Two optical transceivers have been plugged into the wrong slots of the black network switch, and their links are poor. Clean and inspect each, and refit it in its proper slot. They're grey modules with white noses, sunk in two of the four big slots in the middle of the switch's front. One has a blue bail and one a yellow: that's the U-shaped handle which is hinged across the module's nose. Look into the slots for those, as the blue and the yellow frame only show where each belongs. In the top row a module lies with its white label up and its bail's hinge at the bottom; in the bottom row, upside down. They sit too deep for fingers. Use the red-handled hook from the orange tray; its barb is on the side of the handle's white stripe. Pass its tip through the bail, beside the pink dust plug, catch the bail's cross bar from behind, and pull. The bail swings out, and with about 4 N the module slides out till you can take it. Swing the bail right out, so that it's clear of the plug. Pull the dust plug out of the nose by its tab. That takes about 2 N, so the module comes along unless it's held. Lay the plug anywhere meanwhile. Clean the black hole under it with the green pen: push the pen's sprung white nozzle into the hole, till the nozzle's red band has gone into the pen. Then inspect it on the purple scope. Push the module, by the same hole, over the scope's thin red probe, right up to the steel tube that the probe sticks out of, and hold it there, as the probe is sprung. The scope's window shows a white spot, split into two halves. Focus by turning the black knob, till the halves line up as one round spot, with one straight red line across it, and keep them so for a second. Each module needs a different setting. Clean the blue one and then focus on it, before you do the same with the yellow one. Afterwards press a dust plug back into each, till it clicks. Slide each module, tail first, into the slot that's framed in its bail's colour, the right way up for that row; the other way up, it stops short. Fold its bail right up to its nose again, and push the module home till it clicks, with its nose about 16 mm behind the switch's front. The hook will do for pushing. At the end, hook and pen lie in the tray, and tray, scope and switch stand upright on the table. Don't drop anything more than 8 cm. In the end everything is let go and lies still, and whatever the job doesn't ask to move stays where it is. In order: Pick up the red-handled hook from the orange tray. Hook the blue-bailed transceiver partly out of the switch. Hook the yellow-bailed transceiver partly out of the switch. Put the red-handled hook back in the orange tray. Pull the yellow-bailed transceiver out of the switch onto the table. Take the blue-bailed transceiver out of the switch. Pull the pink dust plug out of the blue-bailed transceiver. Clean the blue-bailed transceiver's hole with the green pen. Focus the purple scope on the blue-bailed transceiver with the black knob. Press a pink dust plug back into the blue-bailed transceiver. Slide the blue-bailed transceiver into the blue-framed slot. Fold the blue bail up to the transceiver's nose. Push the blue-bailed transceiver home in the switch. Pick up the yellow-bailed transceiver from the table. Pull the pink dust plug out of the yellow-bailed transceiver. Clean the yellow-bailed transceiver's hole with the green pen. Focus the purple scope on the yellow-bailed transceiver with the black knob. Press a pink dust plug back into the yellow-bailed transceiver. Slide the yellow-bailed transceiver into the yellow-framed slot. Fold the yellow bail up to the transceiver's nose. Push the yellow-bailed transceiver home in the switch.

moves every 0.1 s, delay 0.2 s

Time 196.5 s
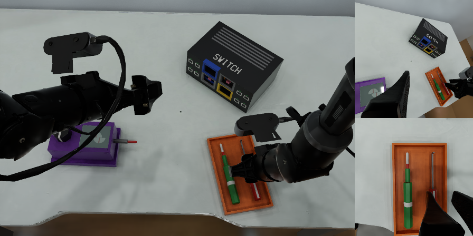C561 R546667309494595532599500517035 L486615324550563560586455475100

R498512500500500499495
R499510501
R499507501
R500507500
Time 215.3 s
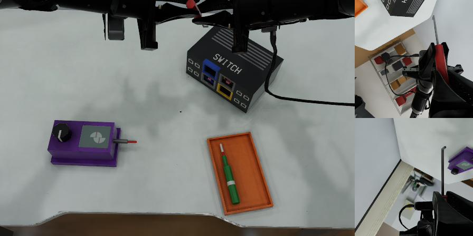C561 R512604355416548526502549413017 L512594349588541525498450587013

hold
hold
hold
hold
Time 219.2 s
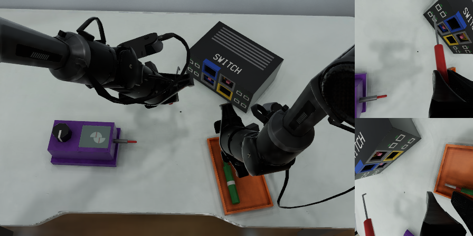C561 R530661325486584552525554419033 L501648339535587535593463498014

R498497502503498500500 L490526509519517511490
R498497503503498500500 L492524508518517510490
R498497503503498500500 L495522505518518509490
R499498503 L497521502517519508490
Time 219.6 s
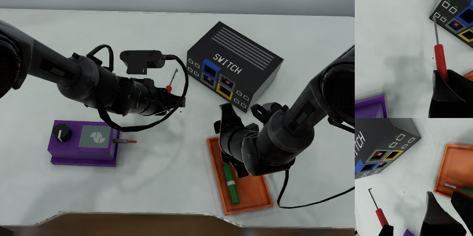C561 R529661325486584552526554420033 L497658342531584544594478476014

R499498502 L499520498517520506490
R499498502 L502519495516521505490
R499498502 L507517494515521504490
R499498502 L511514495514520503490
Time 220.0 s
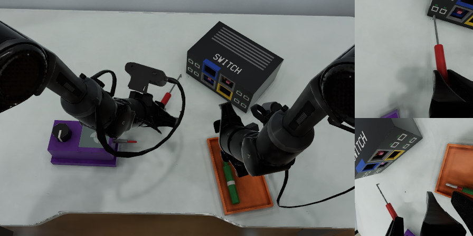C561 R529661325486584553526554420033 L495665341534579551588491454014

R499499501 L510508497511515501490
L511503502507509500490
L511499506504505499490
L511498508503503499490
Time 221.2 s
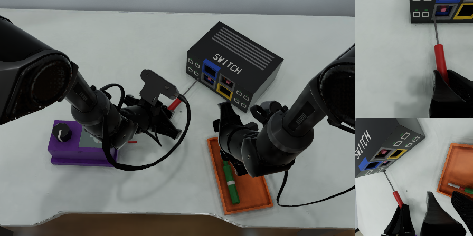C561 R529660326485583554527556421033 L500669344541574553579501438014

L506499498
L506499498
L506499498
L506499498
L506499498
L505499499
L504499500
L503499501
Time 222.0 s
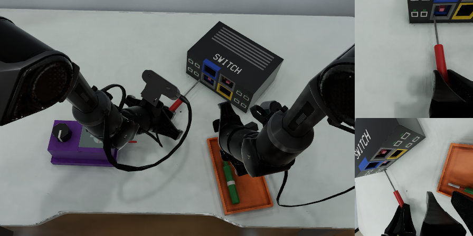C561 R529660326485583554527556421033 L501669343542574553578501437014

L502500501
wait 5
L504497500
L507494500501501499490
L507495502
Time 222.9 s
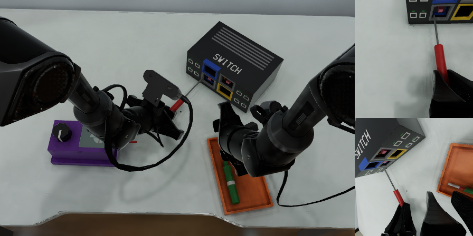C561 R529660326485583554527556421033 L502669344542574553578501437014

L506496504
L504496504
L502498502
hold
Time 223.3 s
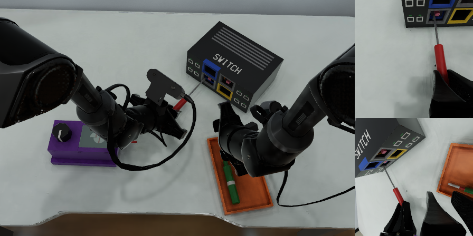C561 R529660326485583554527556421033 L504668344543573553577501436014

hold
hold
hold
hold
hold
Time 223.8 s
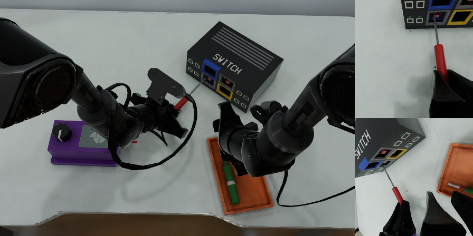C561 R529660326485583554527556421033 L504669344543573553577501436014

hold
hold
hold
hold
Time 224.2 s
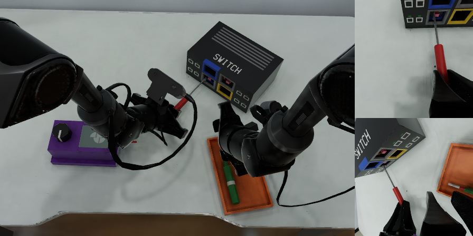C561 R529660326485583554527556421033 L504669344543573553577501436014

hold
hold
hold
hold
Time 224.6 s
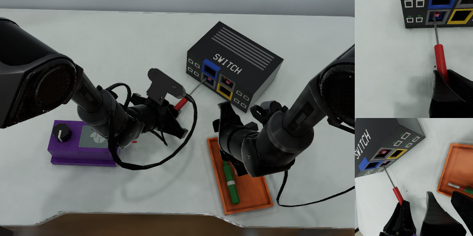C561 R529660326485583554527556421033 L504669344543573553577501436014

hold
L501499503
L502498506
L502498506
L502499506
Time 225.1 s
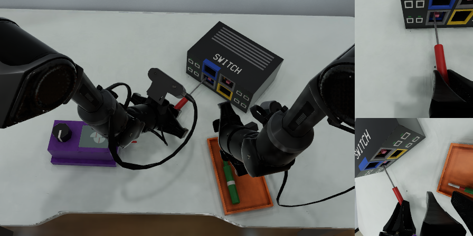C561 R529660326485583554527556421033 L505668345543573553577501436014

L502501506
L501501504
L500502502
L499502501
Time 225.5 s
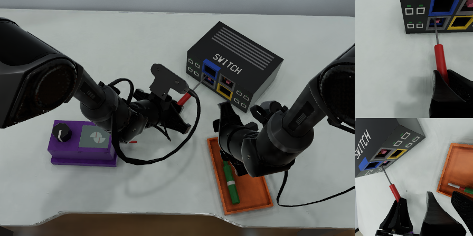C561 R529660326485583554527556421033 L506668347543573553577501436014

L499502501
L499502501
L499502501
L499502501
L499502501
L499502501
L499502501
L499502501
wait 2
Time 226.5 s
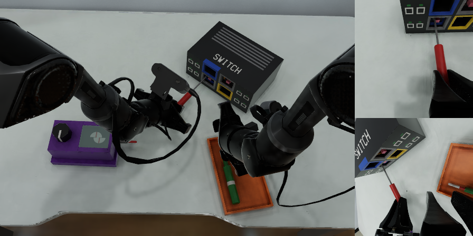C561 R529660326485583554527556421033 L506668347543573553577500436014

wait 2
L499502501
L500505501
L502505503
L503505503
L502506502
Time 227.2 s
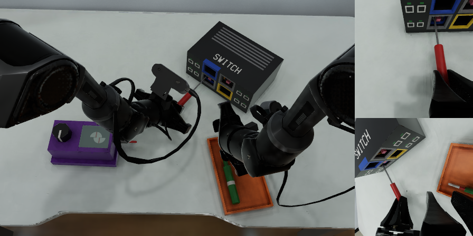C561 R529660326485583554527556421033 L506669347543573553577501436014

L501507501
L501504501
hold
hold
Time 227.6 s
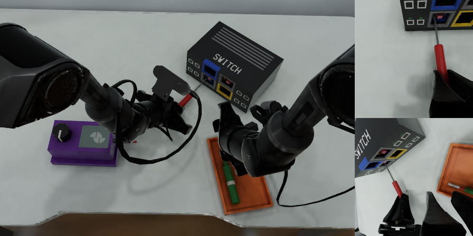C561 R529660326485583554527556421033 L506671348543573553577501436014

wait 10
L497499497
L494497493
L491496489
L489494486
L488492485
L488492485
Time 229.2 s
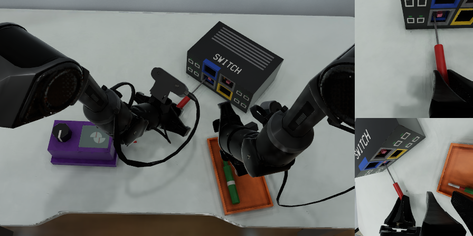C561 R529660326485583554527556422033 L504670345544572554577501436014

L487494483
L486496482
L483500478497500502490
L483501479497500502490
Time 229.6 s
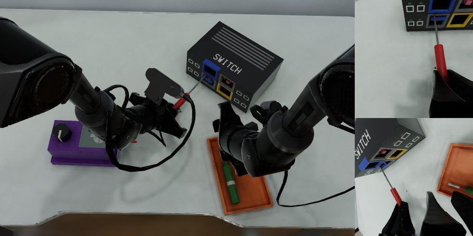C561 R529660326485583554527556422033 L503667344545571555577501436014

L485499482
L488498485
L489499486
L490499487
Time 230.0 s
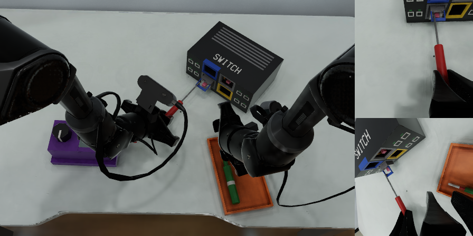C561 R529660326485583554527556422033 L499667339544572554577501436014

L489499487
L489499487
L490499488
L493499490
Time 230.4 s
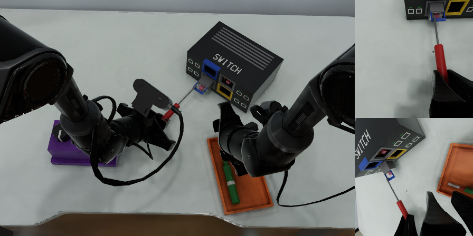C561 R529660326485583554527556422033 L497667337544572554577501436014

L494499492
L495500493
L495500493
L495500493
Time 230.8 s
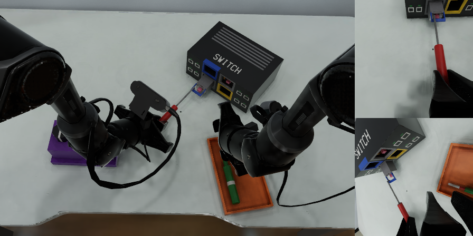C561 R529660326485583554527556422033 L496667336544572554577501436014

L495500493
L495500494
L497499495
L498500497
L498500497
L498501497
L498501497
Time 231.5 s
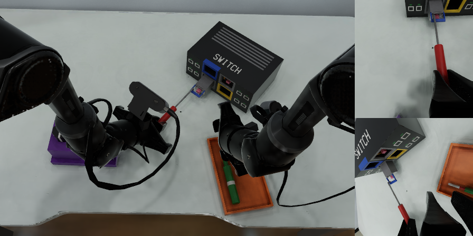C561 R529660326485583554527556422033 L496667335544572554577501436014

L498500497
L498500497
L498500498
L498500498
L498500498
L498501498
L501498501
L503496505
L503492503
L503488502
L502489502
L502493501
L494497491
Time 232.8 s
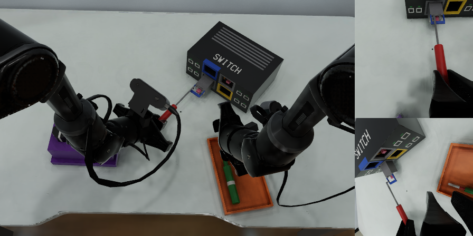C561 R529660326485583554527556422033 L496664336543573553577501436014

L487498483
R494492504504496501500 L489491484498500495490
R487484507508492502500 L495483491498499490490
R480475510513487502500 L505473500496499483490
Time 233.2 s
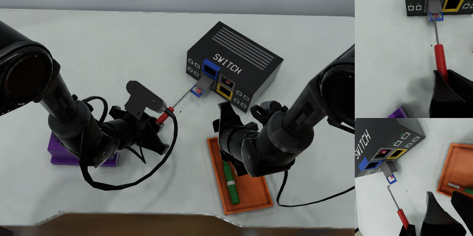C561 R528660326484582555528557423033 L493664331544574551577499436014

R474467511516484503500 L510468504495499480490
R471463510517483504500 L511465504492500478490
R470461509517483505500 L509464502490502478490
R470460506517484505500 L505465498488503479490
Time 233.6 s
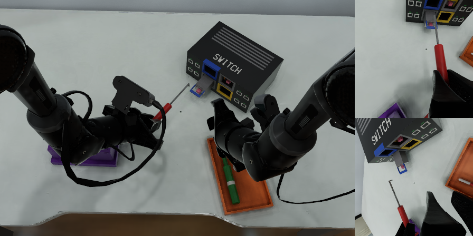C561 R523654328475575561538566435033 L494656332556568548576482438014

R470459503517484506500 L502465494487503481490
R470459500518484506500 L499468492486503484490
R470458499518484506500 L497471489486503486490
R476469502513488505500 L498481491490503491490
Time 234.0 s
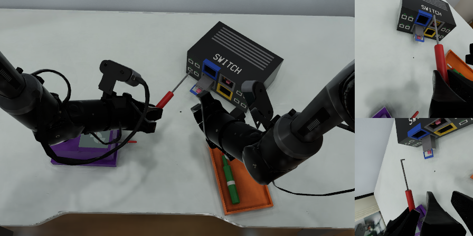C561 R514643329460563567544577454033 L495645332570561538569458441014

R483480506509493504500 L500489494495502495490
R488489508505497503500 L501495498
R489491511504498502500 L501496500
R489494512504499502500 L501496501
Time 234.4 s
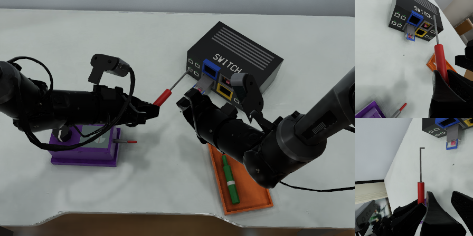C561 R508637329451554568546583467033 L494641329575559531564448444014

R490496511504499502500 L502496501
R492497510503499502500 L502496501
R494495508 L501496501
R495494507 L502496501
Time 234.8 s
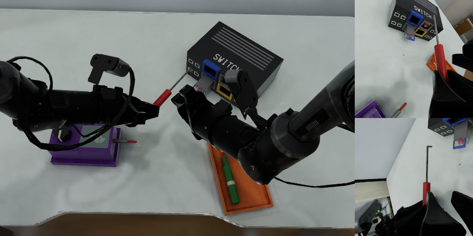C561 R506638331449553568546583469033 L494641329575559531564448444014

R497493507 L502496501
R498494507 L502496501
R498494507 L502496501
R498493507 L502496501
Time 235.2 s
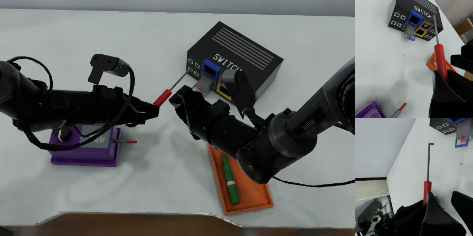C561 R505638331448553568546584470033 L494641329575559531564448444014

R498494507 L501496501
R498494507 L501497500
R498494507
R498494507
R498494507
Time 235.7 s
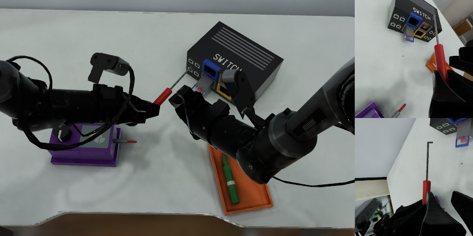C561 R505638331448553568546584470033 L494641330575558531564448444014

R498495506
R499496504
R499498502
hold
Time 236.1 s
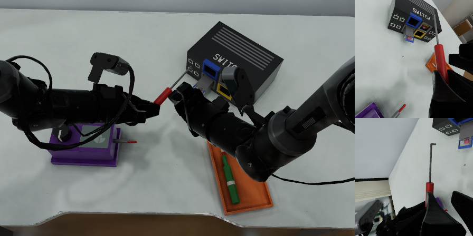C561 R505636332448551569545585471033 L494640330575558531564448444014

hold
R494500505
R490501508501500499500
R488503509
R490505506
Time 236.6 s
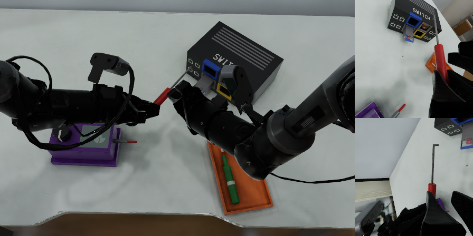C561 R503636334447549570544586473033 L494640329575558531564448444014

R494507505498500498492
R495508504498500498492
R496508504498500498495
R496508505
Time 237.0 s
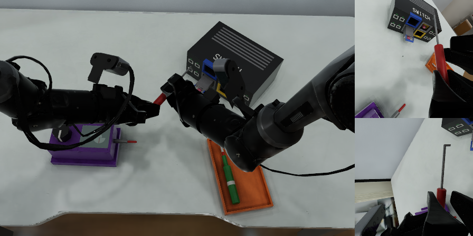C561 R500636337448549570544586473027 L494640329575558531564448444014

R496508505
R497507503
R499506500
R501505499
